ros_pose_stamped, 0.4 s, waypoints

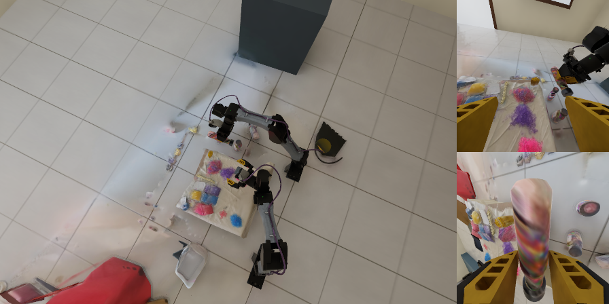R 480 -252 87, 11 49 -86, 0 -87 -49, 39. L 335 -82 192, 94 -16 -31, -11 -98 17, 93. Camera 292 104 1285, 10 -24 -97, -92 -40 1
right_pose: {position: {x: 0.4797, y: -0.2519, z: 0.0872}, orientation: {x: -0.966, y: 0.013, z: -0.054, w: 0.254}}
right_gripper: {position: 0.0388}
left_pose: {position: {x: 0.3353, y: -0.0824, z: 0.1922}, orientation: {x: 0.808, y: 0.003, z: 0.580, w: 0.103}}
left_gripper: {position: 0.0930}

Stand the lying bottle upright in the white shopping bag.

right_pose: {position: {x: 0.4668, y: -0.2037, z: 0.1475}, orientation: {x: -0.940, y: 0.075, z: -0.037, w: 0.330}}
right_gripper: {position: 0.0000}
left_pose: {position: {x: 0.3343, y: -0.1227, z: 0.1955}, orientation: {x: 0.767, y: 0.048, z: 0.626, w: 0.129}}
